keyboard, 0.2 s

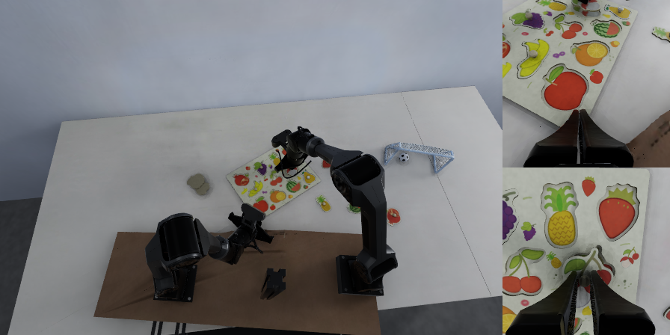R 143 941 492, -5 99 12, 83 -3 55, 11. L 17 959 289, 39 68 63, 85 0 -52, 0. Camera 976, -1 89 46, 100 1 0

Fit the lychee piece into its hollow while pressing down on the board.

R> d1 x11
